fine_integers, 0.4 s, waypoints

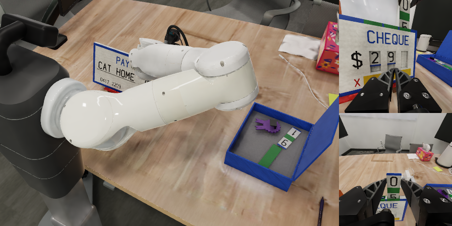R 483 -167 280, 85 -1 -53, -1 -100 0, 33. L 399 -119 114, 90 -38 -20, -37 -92 11, 0. Camera -346 -552 1009, 59 31 -74, 47 -88 0
48255,-16730,28031,27406,-136,15278,3317,39901,-11855,11417,21881,-3155,17486,0

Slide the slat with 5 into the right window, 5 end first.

46783,-16651,23223,27442,-90,15212,0,39905,-11927,11464,21888,-3105,17601,0
